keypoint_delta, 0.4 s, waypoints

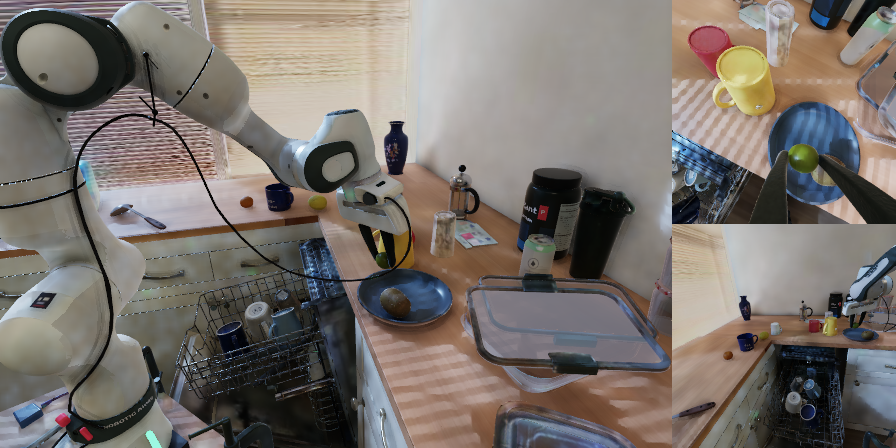R 95 419 740, 25 97 5, 59 -11 -80, 42. Camera 517, -2 40 92, 100 4 0

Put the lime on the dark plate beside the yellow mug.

R552517456509501485494500490
